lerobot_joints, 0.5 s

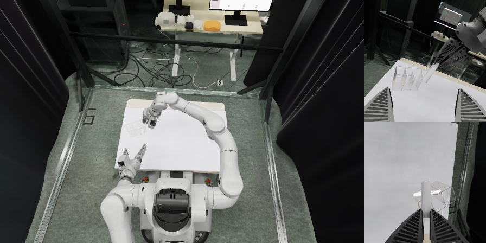R joints 19 -4 -95 -63 -11 28 57, 546 212 204, 15 37 -92, -5 93 37, 12. L joints 142 -17 -9 -167 -17 30 -11, 352 252 223, 93 -1 -38, 11 -94 32, 119. Camera -199 -25 1470, 51 0 -86, 3 -100 2
{"right_j1.pos": 19.5, "right_j2.pos": -3.6, "right_j3.pos": -95.3, "right_j4.pos": -62.7, "right_j5.pos": -11.3, "right_j6.pos": 28.5, "right_j7.pos": 57.2, "right_grip.pos": 10, "left_j1.pos": 141.8, "left_j2.pos": -16.7, "left_j3.pos": -8.8, "left_j4.pos": -166.7, "left_j5.pos": -17.1, "left_j6.pos": 30.4, "left_j7.pos": -11.1, "left_grip.pos": 99}

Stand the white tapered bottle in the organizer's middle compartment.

{"right_j1.pos": 22.3, "right_j2.pos": 11.8, "right_j3.pos": -100.5, "right_j4.pos": -47.8, "right_j5.pos": -27.9, "right_j6.pos": 39.1, "right_j7.pos": 45.0, "right_grip.pos": 0, "left_j1.pos": 141.8, "left_j2.pos": -16.7, "left_j3.pos": -8.8, "left_j4.pos": -166.7, "left_j5.pos": -17.1, "left_j6.pos": 30.4, "left_j7.pos": -11.1, "left_grip.pos": 99}
